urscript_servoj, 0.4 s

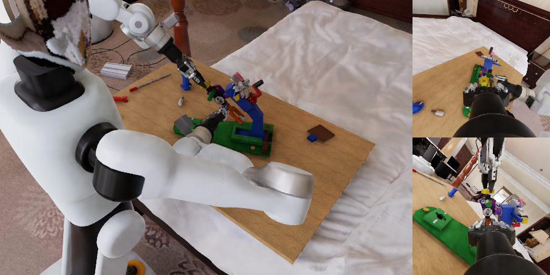R joints 5 47 -79 120 41 -25 64, 527 -18 246, 94 32 -12, 30 -62 72, 20. L joints -84 -49 124 -113 -129 17 9, 493 54 324, 35 -61 -71, -68 -69 26, 38. Camera -198 -616 1003, 52 49 -70, 69 -72 0
servoj([0.0894, 0.8227, -1.3805, 2.0906, 0.7155, -0.4381, 1.1222]) # right
rq_move(205) # right
servoj([-1.4629, -0.8610, 2.1598, -1.9802, -2.2493, 0.2927, 0.1584]) # left
rq_move(160) # left

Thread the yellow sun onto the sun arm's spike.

servoj([0.0893, 0.8226, -1.3808, 2.0903, 0.7167, -0.4388, 1.1230]) # right
rq_move(255) # right
servoj([-1.4299, -0.8813, 2.1465, -1.9689, -2.2562, 0.2719, 0.1475]) # left
rq_move(255) # left
